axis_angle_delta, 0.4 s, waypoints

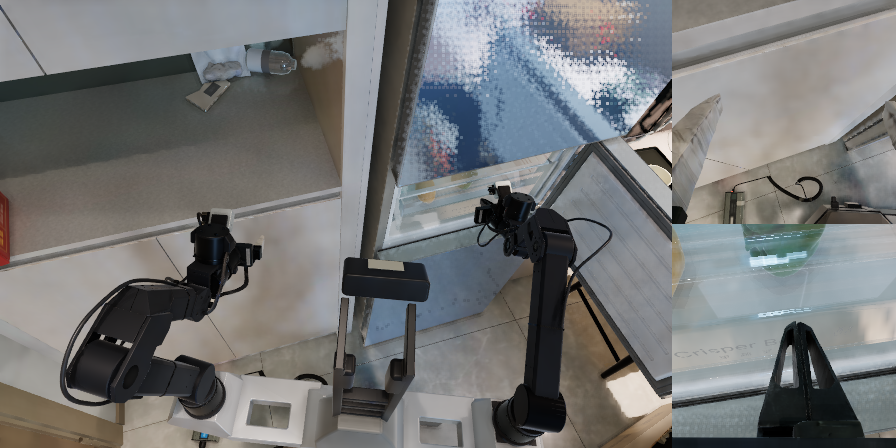R 590 -341 134, 88 18 -44, 20 -98 0, 0. L 292 290 324, 84 0 -54, 0 -100 0, 100. Camera -172 42 1098, 56 4 -83, 8 -100 1

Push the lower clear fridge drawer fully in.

right position: -0.8 -0.4 0.9; rotation: 0.06 -0.48 -0.87 1.2
left position: 0.0 0.0 0.1; rotation: 0.11 -0.89 0.44 0.1; gripper: 10.1
